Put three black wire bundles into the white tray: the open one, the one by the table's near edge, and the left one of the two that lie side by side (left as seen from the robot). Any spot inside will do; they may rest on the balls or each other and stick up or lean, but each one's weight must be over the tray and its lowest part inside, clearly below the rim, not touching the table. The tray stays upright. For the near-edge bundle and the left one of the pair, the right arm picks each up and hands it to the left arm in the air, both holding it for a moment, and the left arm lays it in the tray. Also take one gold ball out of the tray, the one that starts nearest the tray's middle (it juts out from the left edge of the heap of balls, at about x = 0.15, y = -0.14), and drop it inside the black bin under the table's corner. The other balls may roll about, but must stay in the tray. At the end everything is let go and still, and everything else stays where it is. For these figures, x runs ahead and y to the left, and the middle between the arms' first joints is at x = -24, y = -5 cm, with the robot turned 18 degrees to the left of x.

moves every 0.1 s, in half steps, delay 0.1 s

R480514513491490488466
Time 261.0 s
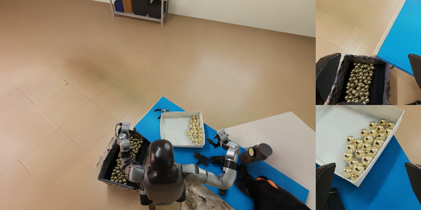C557 R594759357457561567586503552081e589733287 L449784384513563577598502482082e453770311

R463526527482480477466
R444544540471470464480
R438556541465466457500
R435566540460464454500
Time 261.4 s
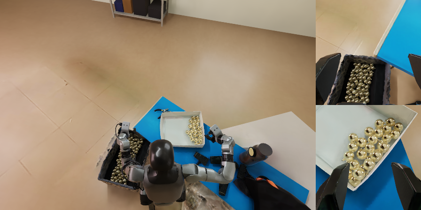C557 R585761365459572555577495564048e589730294 L449784384513563577598502482082e453770311

R440576533456466453500
R450592524451468448500
R459602518447470443500
R465602525451470440500
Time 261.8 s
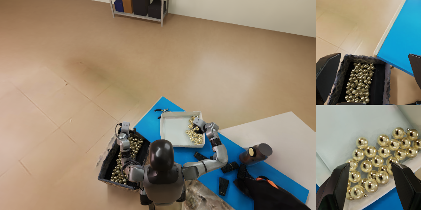C557 R568769376468590530555492583048e584729315 L449784384513563577598502482082e453770311

R467598533457468440500
R482588527468474450500
R499574523481482461500
R510540514491492478500
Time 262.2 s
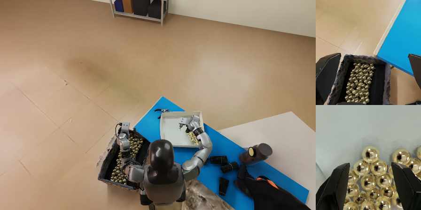C557 R557786382492600503536500593048e570735333 L449784384513563577598502482082e453770311

R511510512499498488500
R511494510503500493500
R502492508503498495500
R502492508
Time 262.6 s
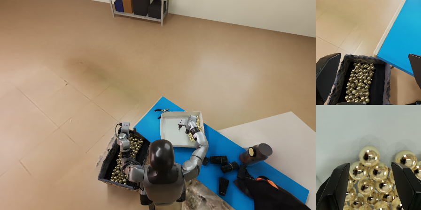C557 R558791383497600499535501594048e565737336 L449784384513563577598502482082e453770311

R500490508
R499492506
R499496504
hold
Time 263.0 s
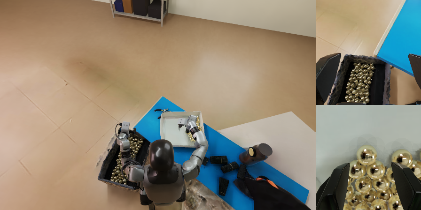C557 R558790384499600501534500594048e565737336 L449784384513563577598502482082e453770311

hold
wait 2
R501520496
R502540491498500499500
R502550491
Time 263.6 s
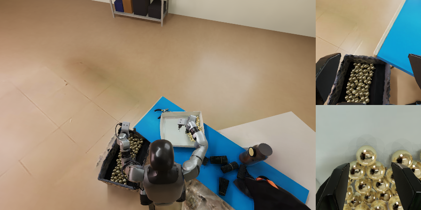C557 R558792383500600500534500594048e564738336 L449784384513563577598502482082e453770311

R501550498
R504538499
R504528499
R506514499
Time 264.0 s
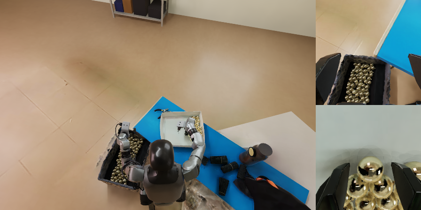C557 R558799383500600500534500594048e561741336 L449784384513563577598502482082e453770311

R501508498
R501504498
R500504498
R501504498
R500504498
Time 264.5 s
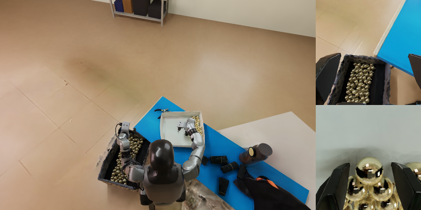C557 R559800383500600500534500594048e561742336 L449784384513563577598502482082e453770311

hold
hold
hold
R500502498498500500460 L476492495498498509500
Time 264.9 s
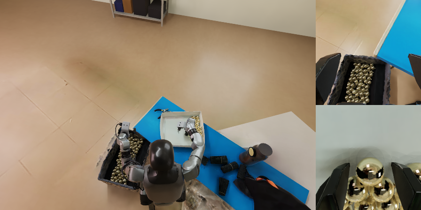C557 R559800383500600500534500594048e561742336 L449784384513563577598502482082e453769311

R497502497498500500460 L453482493496498517500
R500502498500500500468 L431474487494496526500
R500500498500500500472 L419470486491496531500
R498472499501500506472 L412468486491494533500
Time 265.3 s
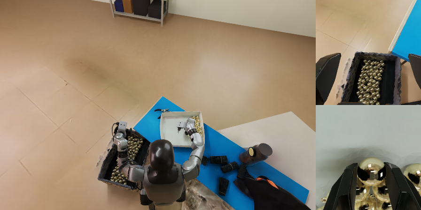C557 R558801383500600499534500594029e562742336 L440781382504565575598513484082e447766311

R498444500503502512472 L410468484491494533500
R487432499508504533490 L412466486491494533500
R471436499512504553490 L408466485492494535500
R463436500517504564490 L406468483492494535500
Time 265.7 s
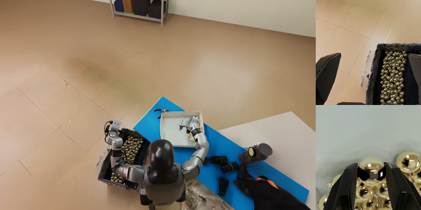C557 R560793382490599503536501593029e567739334 L424774379488569572593532485082e439759310

R458434504520504567490 L406466483492494535500
R454430507522504569490 L404466484492492535500
R450426508524504568490 L403464482492492535500
R422424502526504566490 L418470484492494529500
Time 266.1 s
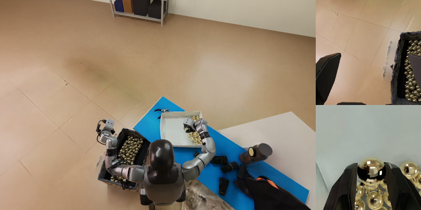C557 R555783381450586514538507592029e576740326 L406768377469567567584553486082e433752308

R397422498525506564490 L435476486495494524500
R364436491521504544490e510514479 L461486491497496513500
R349450486517502527490e490516502 L478488495500498508500
R338474474509500512490 L486492495
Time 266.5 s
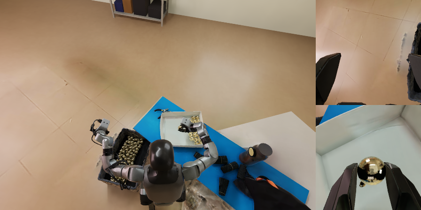C557 R538775380431568526540505592029e578743322 L399765375463566565579559485082e432749307

R338488468505500505490 L489492496
R345492471504500499490 L488492495
R351496469503500497490 L488492495
R355498470504502499490 L491494496
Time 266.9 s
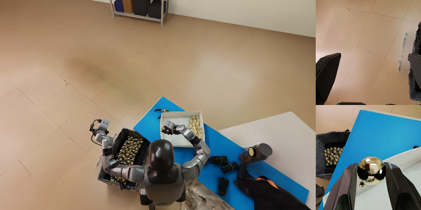C557 R505772375428563529539502592029e565749329 L398765375462566565578560485082e431749307

R355498470505502503490 L493494497
R358494474508504506490 L496498499
R359492478508504508490
R359490484511504514490
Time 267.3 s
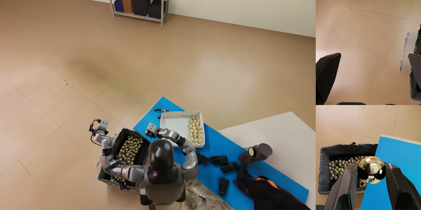C557 R480770370426560531539501592029e547754333 L398765375461565565578561485082e431748307

R354486483511504520490
R352484483513504522490
R350482482514504523490
R378486488512502518490
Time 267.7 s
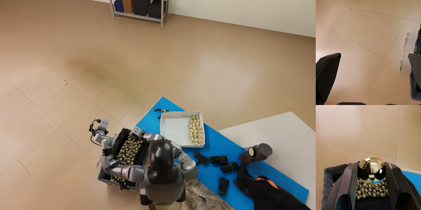C557 R450768366420547536541500591029e526753330 L397764375461565565578561486082e431748307

R406490491510502514490
R450494497506502509490
R479496497501500506490
R493494497501498504540
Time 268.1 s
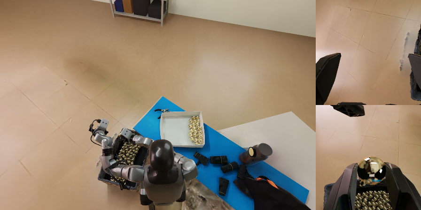C557 R439768365418542539542499591029e516749327 L397764375461565565578561486082e431748307

R494492493501498504540
R492490494501498504540
R492490492501496504525
R494494491500496502511
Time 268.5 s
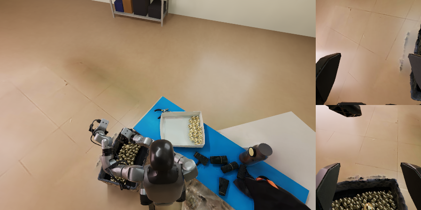C557 R439767366418541539543499590074e516749327 L397764375461565565578561486082e431748307

R494496493
R497496495
R499500496
hold
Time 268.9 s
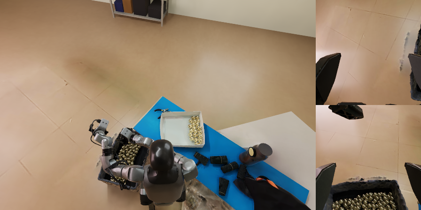C557 R439767365417540539542499591081e516749327 L397764375461565565578561486082e431748307

hold
hold
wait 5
R540504503502504500500
R577506504502508500500
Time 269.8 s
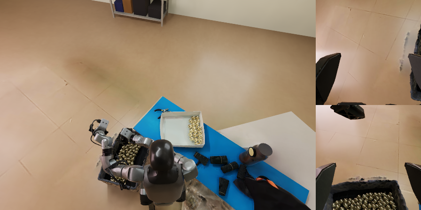C557 R440768365417541539542500591081e520752326 L397765375461565565578561486082e431748307

R615504498504510501500
R624496487506508501500
R637494490507508503500
R635492489507506503500
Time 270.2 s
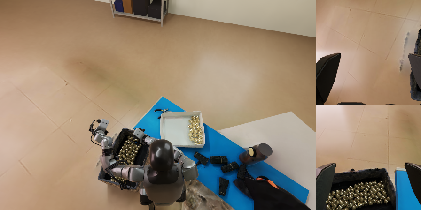C557 R462771367422542547550497586081e535761325 L397765375461565565578561486082e431748307

R638494494505508503500
R639492496505510505500
R640494494506508501500
R641492489510504498500
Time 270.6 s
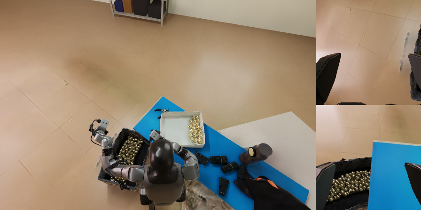C557 R489774365426543552555495583081e557765317 L397765375461565565578561486082e431748307

R639490480510496489500
R637490472510492483500
R633488461514484474500
R633490454517480467500
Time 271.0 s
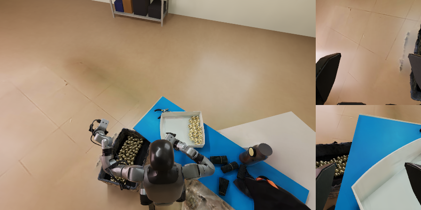C557 R516777359430550551552487584081e578756304 L397765375461565565578561486082e431748307

R629488447521470456500
R624484444523462447500
R610482443525456441500
R602484445527454438500e498420431
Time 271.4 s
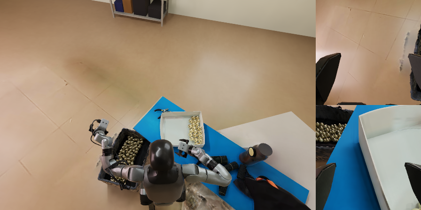C557 R541778344440569539527471592081e588735286 L397765375461565565578561486082e431748307

R593484449528450434500
R593490449527450430500
R592494445522450427500
R593498439518450428500
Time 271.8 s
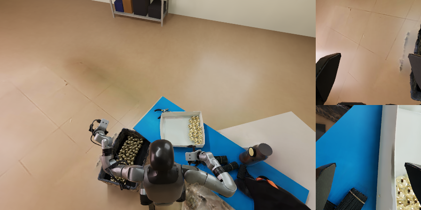C557 R553777333456583535492458590081e586725274 L397765375461565565578561486082e431748307

R594502435516450426500
R597504430514452427500
R600506425511452425500
R601506421509452426500
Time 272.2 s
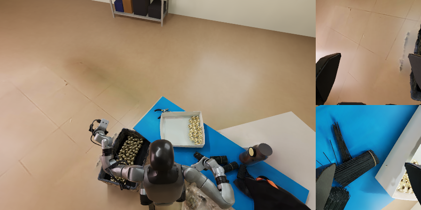C557 R566777321483592536450461578081e579722262 L397765375461565565578561486082e431748307

R610510408503452427500
R617512396500450428500
R628516381482452443500e444524464
R634518372466454452500e481474490
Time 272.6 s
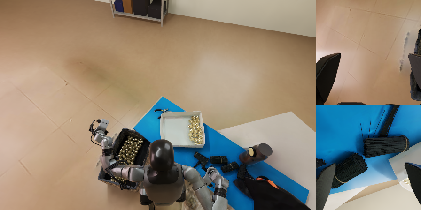C557 R581780307508590543418481554081e568724252 L397765375461565565578561486082e431748307

R620518381448466479500
R599516397440474500500
R573512427448486508500
R559506437460496505500
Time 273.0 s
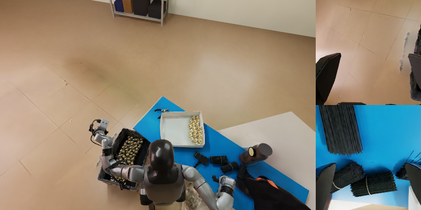C557 R598784291508598520406501533081e572717256 L397765375461565565578561486082e431748307

R538500460478502501500
R526496471487504497500
R518494479495506495500
R516492480495506495500
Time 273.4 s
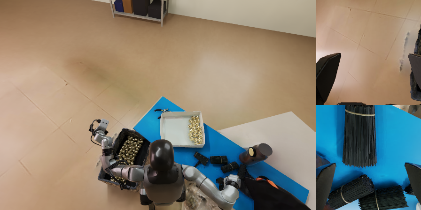C557 R602785287504600509405501531081e577712262 L397765375461565565578561486082e431748307

R516492482495506495500
R516492482495506495500
R514494489497504495500
R509496494
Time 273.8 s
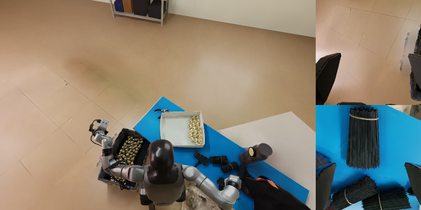C557 R603785286505600507405502532081e577712262 L397765375461565565578561486082e431748307

R505498497
R503498497
hold
hold
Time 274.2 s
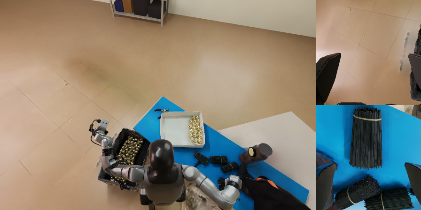C557 R604784285506600507406504533081e578712263 L397765375461565565578561486082e431748307

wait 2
R509532510
R516562523500504500500
R514580517
R510582500494504501500e532538540
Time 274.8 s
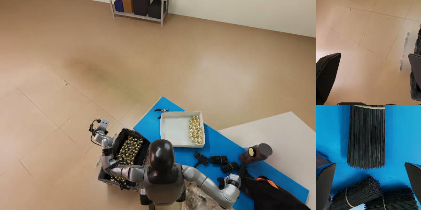C557 R606793290507599509406503534081e581717265 L397765375461565565578561486082e431748307

R504564491494502501500e523518536
R500546492
R496526493
R497512497
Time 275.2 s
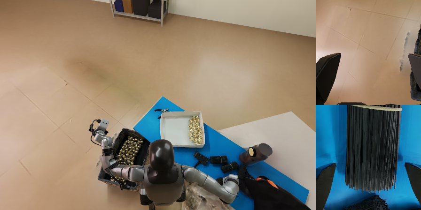C557 R607801289507600506406504535081e584722270 L397765375461565565578561486082e431748307

R497504497
R497502503
R496502501
R496502501
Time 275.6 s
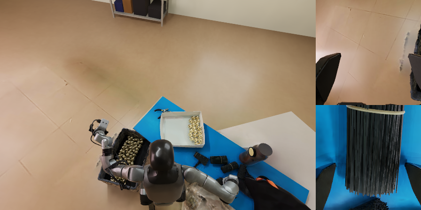C557 R607802289507600506406504535081e584722270 L397765375461565565578561486082e431748307

R497502503
R497500503
hold
hold
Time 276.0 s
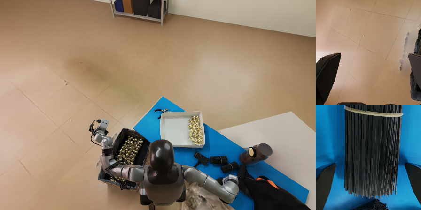C557 R606802289506600506406504535081e584722270 L397765375461565565578561486082e431748307

hold
hold
R502500500500500500460 L539496507504508501500
R502500501500500500460 L578494517509516504500
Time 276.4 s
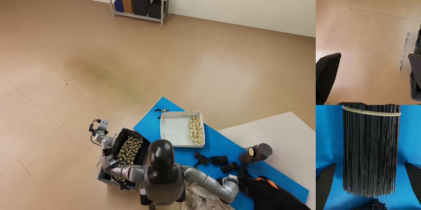C557 R606802289506600506406503535074e584722270 L398765375461565565578561485082e432749307

R502500500500500500460 L621490525514526507500
R500500500500500500460e506486517 L640486529517532510500
R500500500500500500460e507482521 L652484528519534510500
R500502498500502500460 L654486527519534510500
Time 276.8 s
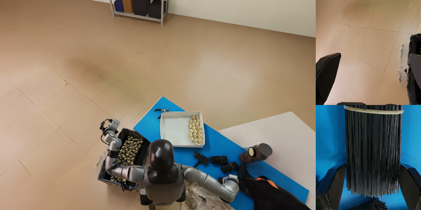C557 R607802289506600506406504534057e585720271 L422763380473557577572565477082e435755308

R498472499504506501490 L654486527519536510500
R499440502506506501490 L654488525519538510500
R489416531530520505490e477426491 L657492521518542508500
R482410564552534510490e465436475 L659494514518546506500
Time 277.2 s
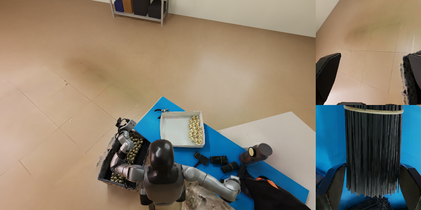C557 R606793286506600507408503540057e583714270 L450761385490546588563572469082e441759312

R466420598564544518490 L661496505517552504500
R454430620563546524490 L664496500517558504500
R437446636557546534490 L658496492517562502500
R432456637554546539490 L655498486516566498500
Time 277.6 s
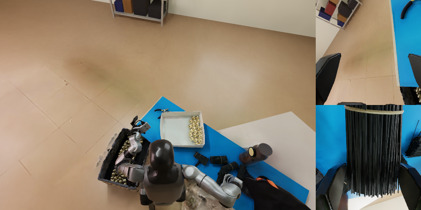C557 R601782301501593538421478558057e578708266 L474761386515539591551575459082e445763315

R427464643553546543490 L645502478513568495500
R428466640552546545490 L639508471511570493500
R429468636552548545490 L628506466509570494500
R432470629548550546490 L620508461506570492500
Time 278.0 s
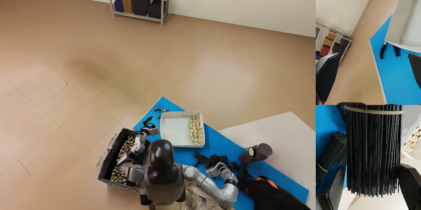C557 R588775325493575566447441561057e579714264 L498761384550531581534579449082e448765315

R433472627548550546490 L616504460506570490500
R434476622544548547490 L615506456506570490500
R434478620542548548490 L613506455506570490500
R433484618540548548490 L610510454504570491500
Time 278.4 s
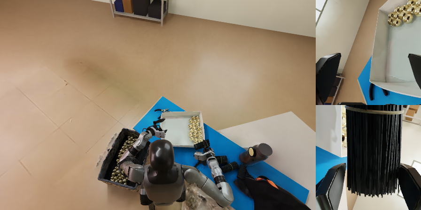C557 R577767350497546589482412544057e582731267 L518762378579525556515581443082e452764319

R445496591528540541490 L610510452504570491500
R457506563517530527490 L609512450504568491500
R479512525503516512490 L588510457503556493500
R493508506499508502490 L568510466501544496500
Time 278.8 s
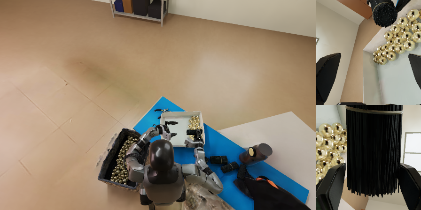C557 R567765367508527596513404526057e581752281 L537764371596520521495583444082e462761328

R501504496 L536504479499526496500
R498496499 L518500488497512497500
R496492501 L505494495
R496492501 L509488494
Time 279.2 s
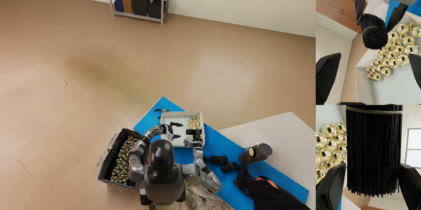C557 R567767367511529595514405528057e580754283 L543766369598520508488583445082e469758332

R496492501 L509488494
R498494500 L509488494
R498496500 L507490496
L503494497
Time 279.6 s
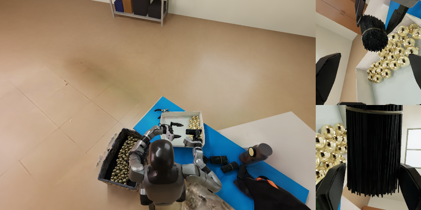C557 R567766367510529595514405527057e580754283 L544765368598519507488583445082e469758332

hold
hold
hold
L536506496498504499500
L572512493495506497500
